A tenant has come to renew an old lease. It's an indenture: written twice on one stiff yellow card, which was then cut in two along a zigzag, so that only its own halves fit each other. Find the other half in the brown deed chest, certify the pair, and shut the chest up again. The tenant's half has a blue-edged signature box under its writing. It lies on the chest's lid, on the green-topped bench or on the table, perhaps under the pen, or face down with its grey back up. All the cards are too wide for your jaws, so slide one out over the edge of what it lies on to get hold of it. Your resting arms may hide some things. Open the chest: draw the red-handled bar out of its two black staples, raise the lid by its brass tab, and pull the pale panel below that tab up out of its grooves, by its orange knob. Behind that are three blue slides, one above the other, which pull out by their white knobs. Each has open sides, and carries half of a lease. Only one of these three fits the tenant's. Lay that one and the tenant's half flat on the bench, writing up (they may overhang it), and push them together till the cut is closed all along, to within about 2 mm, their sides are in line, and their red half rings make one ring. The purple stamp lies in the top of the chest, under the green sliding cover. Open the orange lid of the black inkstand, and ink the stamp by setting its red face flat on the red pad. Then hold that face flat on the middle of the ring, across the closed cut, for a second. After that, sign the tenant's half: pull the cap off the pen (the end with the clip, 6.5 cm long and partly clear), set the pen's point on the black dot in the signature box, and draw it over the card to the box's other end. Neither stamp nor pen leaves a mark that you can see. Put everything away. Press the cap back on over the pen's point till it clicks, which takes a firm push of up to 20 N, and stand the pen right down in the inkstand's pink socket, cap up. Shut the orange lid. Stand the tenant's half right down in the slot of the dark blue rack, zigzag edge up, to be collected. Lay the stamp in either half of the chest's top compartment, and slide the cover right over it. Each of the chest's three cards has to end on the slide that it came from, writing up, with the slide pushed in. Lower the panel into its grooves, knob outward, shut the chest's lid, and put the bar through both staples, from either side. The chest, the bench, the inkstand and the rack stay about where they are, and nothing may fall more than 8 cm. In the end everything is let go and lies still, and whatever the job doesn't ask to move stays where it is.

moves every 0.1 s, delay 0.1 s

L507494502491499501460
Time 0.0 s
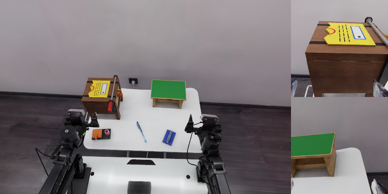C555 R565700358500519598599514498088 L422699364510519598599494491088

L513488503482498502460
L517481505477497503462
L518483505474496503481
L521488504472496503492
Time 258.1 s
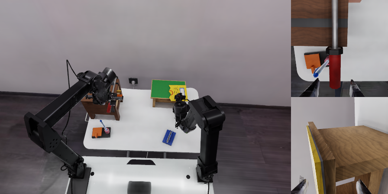C555 R546728404508536593498593464055 L449692370501598521600501494036

R500515497
R500513497497500499500
R500512497496500499500
R500512490495499499500
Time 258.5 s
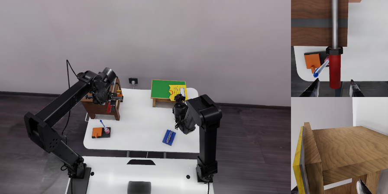C555 R546729404508534594497594466056 L449692370501598521600501494036

R500512484495499499500
R500512479495500499500
R500512479495500499500
R500512485496500499500
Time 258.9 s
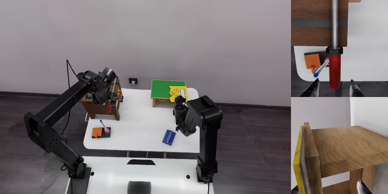C555 R546729400508535594497594466056 L449692370501598521600501494036

R501512491496500499500
R501505496497501499500
R501498499
R501494501499501500500
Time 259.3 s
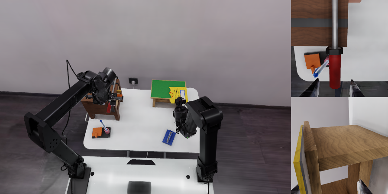C555 R546729399508535593498594465056 L449692370501598521600501494036

R501489503
R500491503
R499495502
hold
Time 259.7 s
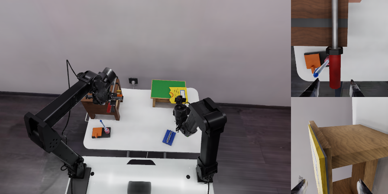C555 R546726399508535593498594465056 L449692370501598521600501494036

hold
hold
hold
R501497497502502501500 L511503506508507503494
R502496493503502501500 L521506513516514506494
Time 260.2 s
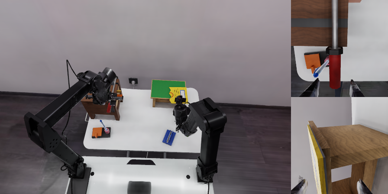C555 R546727399508536593497593465056 L450692371500597523600501493035

R505494482498495491500 L534510517524521508500
R507493474493487483500 L540511519528524509500
R510490467491482474500 L542511518528525509500
R514490463490480470500 L540508518528524508500
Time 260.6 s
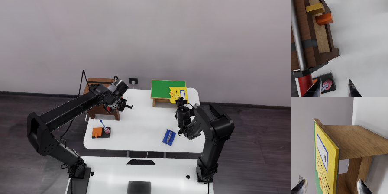C555 R548723392505538593511592462056 L462698374500588548594516469031

R514488464491481471500 L537506517526522508500
R513491467491482473500 L535505517525521507500
R512495468491483474500 L533504516523520507500
R512496469491484476500 L532505514522519507500
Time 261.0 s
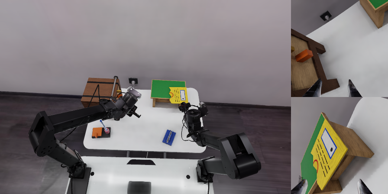C555 R553716379498545589548579461056 L475703378510571570580536452031

R511495470491485477500 L532504512521518506500
R511495471491485477500 L531503511520518506500
R511493471492485477500 L532503510519519505500
R512492470492484477500 L534503509518519504500
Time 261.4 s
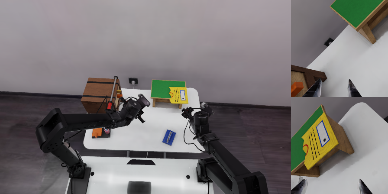C555 R558711369497553585573559466056 L486707381523554581564554446031

R513490468491483475500 L534502508519519504500
R513489467491482474500 L533501508520519504500
R514488464491481473500 L533501508521519505500
R514487462490481472500 L534501508522520505500
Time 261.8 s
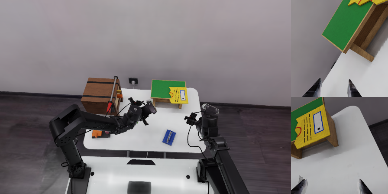C555 R564705358498560580592532478056 L497711383539538584547570446031

R514487468492483474500 L537502509525522506500
R513488474494486477500 L540503510528524507500
R507494486496491487500 L545503510531527508500
R502498494498495495500 L547502509533529508500
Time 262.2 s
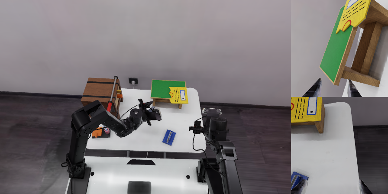C555 R569699347503566575600502493056 L510716387558520579526587458031

L546503508533529508500
R498500500 L544504506532528509500
R498499501 L536505505526522508500
R498499501 L528507504520518507500
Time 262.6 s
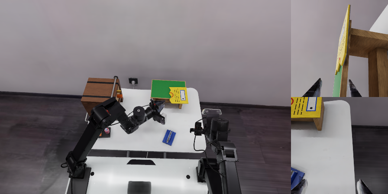C555 R569699346503567574600500496056 L526720391581503559506599487031

L515504501512510504500
L506502499505505502500
L502500498
L502499498
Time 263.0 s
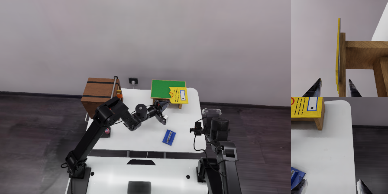C555 R569699346503567574600500496056 L531722392587500549501600499031

L501500498
L501499498
hold
hold
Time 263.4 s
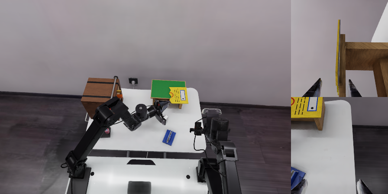C555 R569699346503567574600500496056 L531722391587500548501600499031

hold
hold
L507501505
L515503510499499501500
L519504512
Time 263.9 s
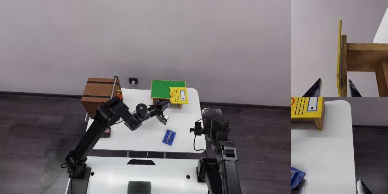C555 R569699346503567574600500496056 L533721392588499548502600500031

L520504511
L511502506499500501500
L504500502500500500500
hold
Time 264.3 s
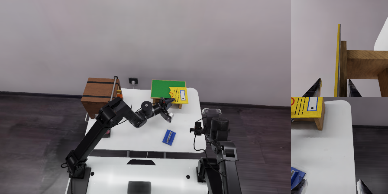C555 R569699346503567574600500496056 L539722395588499548501600500031

hold
L500499500500500500470
L500499500500500500470
L500499500500500500483
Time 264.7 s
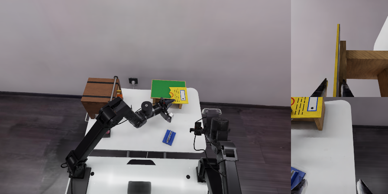C555 R569699346503567574600500496056 L539722395588499548501600500011

hold
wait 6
L500490498500500502498
L499480496500500505498
L498473489502501510498
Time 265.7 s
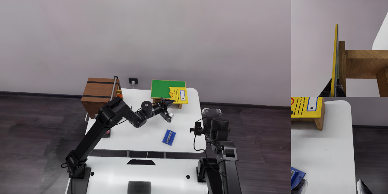C555 R569699347503567574600500496056 L538721395588502548498600499004

L496475484503502514498
L494486475504503521498
L492494470505504526498
L492499466506505529498
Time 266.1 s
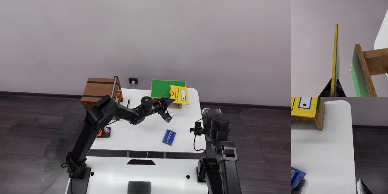C555 R569699347503567574600500496056 L537711388588516545480598504004

L491501466506505530498
L490504466506505530498
L490505466506505531498
L489507465506505531498
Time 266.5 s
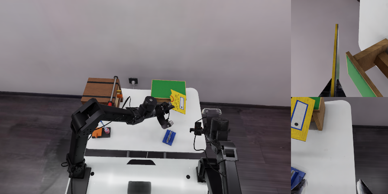C555 R569699347503567574600500496056 L534709375580542542448584514004

L488507464506506532498
L488508463506506532498
L486509463507506533498
L485512462507506534498
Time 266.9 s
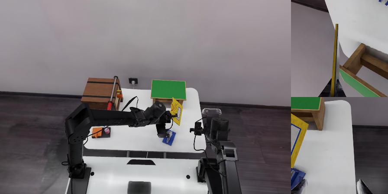C555 R569699347503567574600500496056 L531710361563566540423558526004

L484513462507506535498
L485515465507505533498
L484519467506504532498
L485520477505502525498
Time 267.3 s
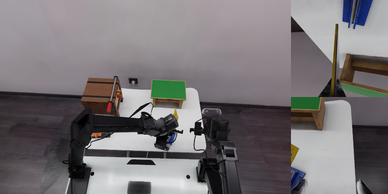C555 R569699347503567574600500496056 L528713346538582543410522537004

L488520485504501518498
L494523494502500509498
L499524498500500503498
L500516500
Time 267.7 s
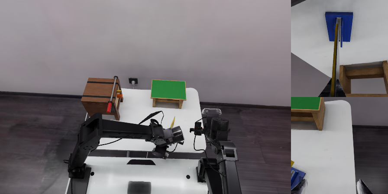C555 R569699347503567574600500496056 L525720340524586545409504541004

L500508501
L499503501
L498503500
L498503500
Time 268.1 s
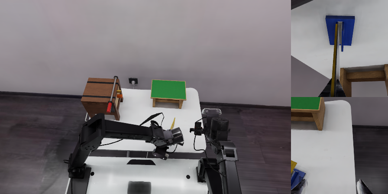C555 R569699347503567574600500496056 L526723340524586545409505540004

L498503500
L498503500
L498502500
hold
hold
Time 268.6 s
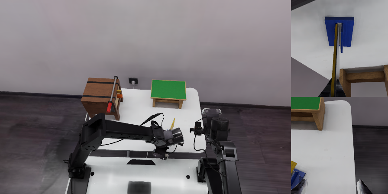C555 R569699347503567574600500496056 L525723340524586545409504540004

hold
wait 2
R514501497499508500500
R527503494498516500500
R535502493499520500500
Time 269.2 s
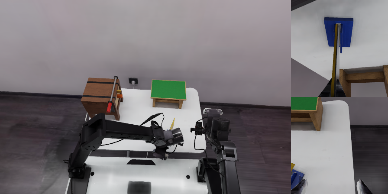C555 R572699346506567574600500491056 L525723340523586545409504540004

R536500493500520499500
R522500496500512500500
R508500499500504500500
hold
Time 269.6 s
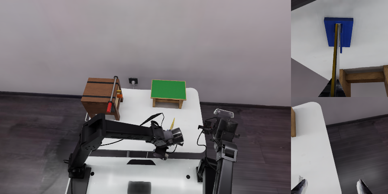C555 R582699344522568570596500471056 L525723340523586545409504540004

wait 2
L500503501
L501505501500500501498
L502507501
L503507500500501501498
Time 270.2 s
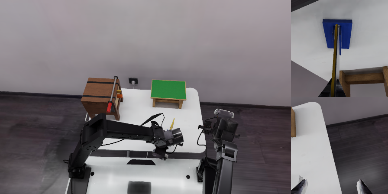C555 R582699344522568570596500471056 L525725340522586545408503540004

L503504500
L502506500500500501498
L502507500
L502506500500500502498
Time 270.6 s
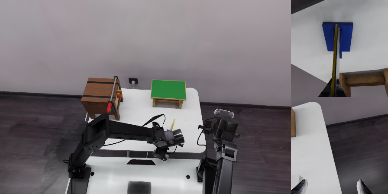C555 R582699344522568570596500471056 L525727341521587545408502540004

L502505501
L502505501
L502505501500500501498
L502505501
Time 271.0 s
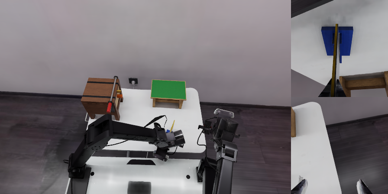C555 R582699344522568570596500471056 L526730341519587545408500540004

L502506501500500501498
L502505501
L502506500499501501498
L501505499
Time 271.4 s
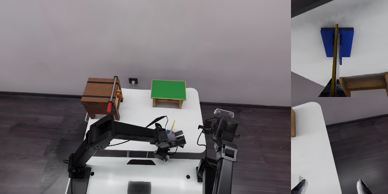C555 R582699344522568570596500471056 L526731341519587546408499540004

L500505498
L500505497
L500505497
L500505498
L500505498
L500500500500500500498
L500500500
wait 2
L500501500500500500532
L500501500500500500532
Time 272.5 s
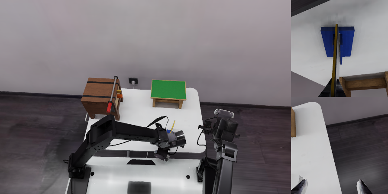C555 R582699344522568571596500471056 L527731341518587546408498540008

L500500500500500500523
L501497499
L501497500
L501497500
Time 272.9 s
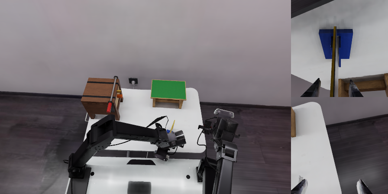C555 R582699344522568571596500471056 L526732342518587545408498539034

L501498500
L497491496500500501500
L493483492
L492479489
L494479490
L491479494500496500500
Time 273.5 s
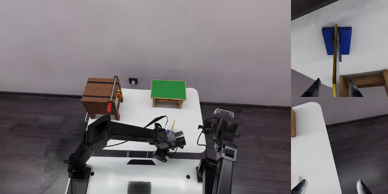C555 R582699344522568571596500471056 L525727338518588545409498541034

L488476498499494499500
L483473509497487495500
L478474518495482491500
L468472530493473487500
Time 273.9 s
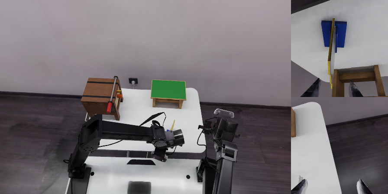C555 R582699344522568571596500471056 L521718338518588544405503532034

L460470537492468485500
L453469537492465483500
L451471533492464482500
L449474528492463481500
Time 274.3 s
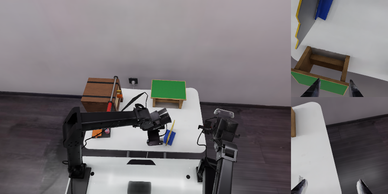C555 R582699344522568571596500471056 L506706353518588544403523492034

L448476525493463481500
L447478520493463481500
L447480517493464480500
L448483513494464480500
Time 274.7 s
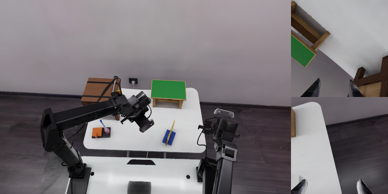C555 R582699344522568571596500471056 L487695363518587546425542449034

L448485510495464479500
L449488506495464479500
L450489503495464478500
L452492499496464478500
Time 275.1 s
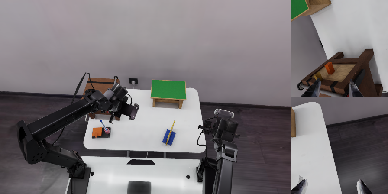C555 R582699344522568571596500471056 L466689367519585550469553421034

L453495497497464477500
L456498494498464477500
L458499493499465476500
L461501492499465475500
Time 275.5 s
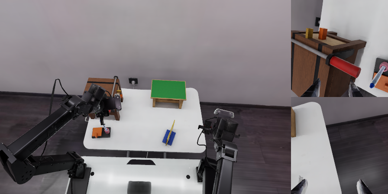C555 R582699344522568571596500471056 L448687365517581556521552417034

L463503491500465475500
L466506489501466475500
L467508488502466475500
L470511488502466474500
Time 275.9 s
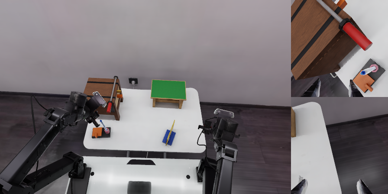C555 R582699344522568571596500471056 L433688361514576563567539437034

L472513487503467474500
L476515488504468475500
L478516490505470476500
L481515492504474480500
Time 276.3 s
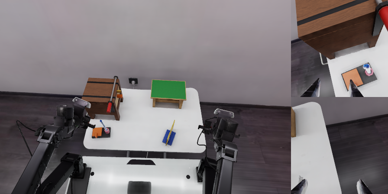C555 R582699344522568571596500471056 L421694355508570571595516473034

L484514492502479485500
L492508497501488491500
L497502500501495496500
L500499502
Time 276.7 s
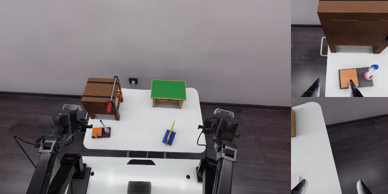C555 R582699344522568571596500471056 L416699352502568574600501496034

L500499502
L500499502
L500499502
L500499502
hold
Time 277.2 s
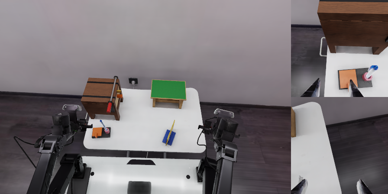C555 R582699344522568571596500471056 L416698352503567574600500496034

hold
hold
hold
hold
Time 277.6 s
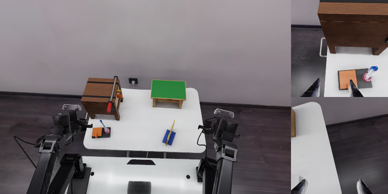C555 R582699344522568571596500471056 L416698353503567574600500497034

hold
hold
hold
hold
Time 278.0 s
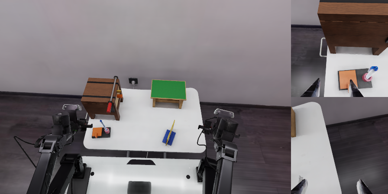C555 R582699344522568571596500471056 L416698353503567574600500497034

hold
hold
hold
hold
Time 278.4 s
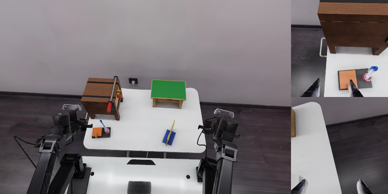C555 R582699344522568571596500471056 L416698353503567574600500497034

hold
